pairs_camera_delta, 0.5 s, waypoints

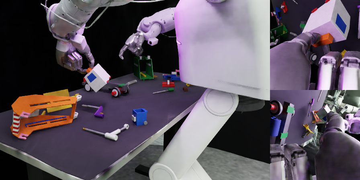R -12 -177 1251, 2 74 -67, 76 -45 -47, 89, tips -52 -44 202, -52 -148 200, -18 -75 99, 1 -78 91, 19 -87 80. L -174 -81 951, 65 60 47, -76 58 31, 12, tips -39 85 193, -39 105 194, -17 75 101, 3 76 93, 21 82 84. Camera 338, 0 -97 -26

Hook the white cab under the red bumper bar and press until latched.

R: position x=+0 y=+0 z=+0 grip=+3 thumb thumb_x=+0 thumb_y=-1 thumb_z=+0 | L: position x=+177 y=-23 z=+73 rotation rx=+3.7 ry=+13.7 rz=-25.5 grip=-12 thumb thumb_x=+0 thumb_y=+0 thumb_z=+0
